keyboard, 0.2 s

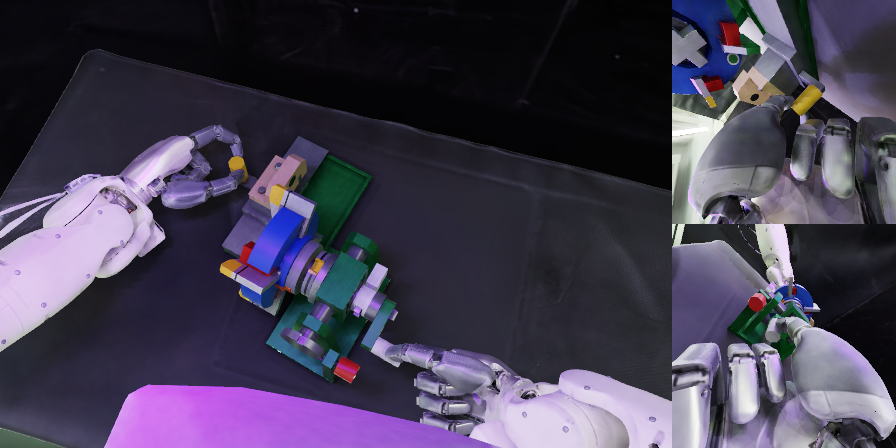R 65 689 126, -97 0 25, 0 -100 -1, 16, tips -41 -82 196, -39 -105 197, -21 -75 99, -2 -79 92, 15 -87 82. L -142 724 406, 86 50 14, -17 0 99, 21, tips -44 82 196, -43 112 197, -20 75 102, 0 77 96, 19 83 84. Camera 796, 0 92 40, 100 0 0

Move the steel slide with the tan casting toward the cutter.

R> x16 L> d1 w1 x21
